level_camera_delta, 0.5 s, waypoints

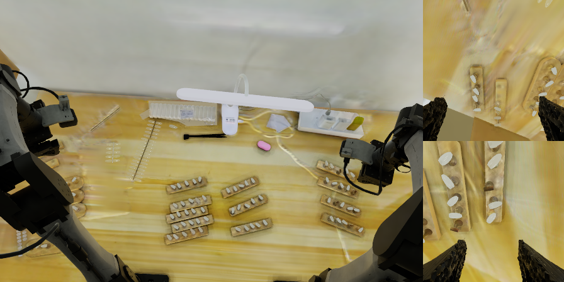R 425 785 244, -1 100 0, 39 0 92, 53. L -422 745 322, 1 100 0, 46 0 -89, 93. Camera 854, 1 92 39, 100 -1 0

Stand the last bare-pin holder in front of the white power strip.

R490469476498499501541 L500500500500500500501
